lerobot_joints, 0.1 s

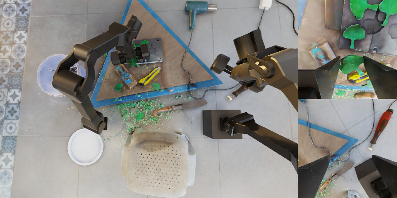R joints 19 69 56 -69 11 48, 210 -271 250, 20 -13 -97, -50 -87 2, 86. L joints -25 117 78 -51 0 -39, 333 156 119, 0 0 -100, 24 -97 0, 44. Camera 55 34 796, 10 5 -99, 0 -100 -5
{"right_j1.pos": 19.4, "right_j2.pos": 68.6, "right_j3.pos": 55.8, "right_j4.pos": -68.6, "right_j5.pos": 11.0, "right_j6.pos": 48.4, "right_grip.pos": 100, "left_j1.pos": -24.6, "left_j2.pos": 117.3, "left_j3.pos": 77.7, "left_j4.pos": -50.6, "left_j5.pos": 0.1, "left_j6.pos": -38.6, "left_grip.pos": 51}

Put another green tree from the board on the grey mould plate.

{"right_j1.pos": 19.4, "right_j2.pos": 68.6, "right_j3.pos": 55.8, "right_j4.pos": -68.6, "right_j5.pos": 11.0, "right_j6.pos": 48.4, "right_grip.pos": 100, "left_j1.pos": -27.6, "left_j2.pos": 129.2, "left_j3.pos": 97.1, "left_j4.pos": -58.3, "left_j5.pos": -0.2, "left_j6.pos": -28.7, "left_grip.pos": 46}
